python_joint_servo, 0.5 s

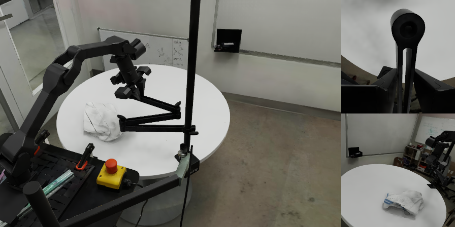R joints -17 141 127 -66 15 -98, 480 -198 244, 8 -30 -95, 98 -16 13, 15. Camera -356 -614 937, 72 24 -65, 33 -95 1
arm.servo_j([-0.301, 2.460, 2.213, -1.151, 0.270, -1.709])
arm.gripper.move(0.015)

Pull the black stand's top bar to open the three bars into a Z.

arm.servo_j([-0.231, 2.406, 2.118, -1.084, 0.216, -1.815])
arm.gripper.move(0.000)
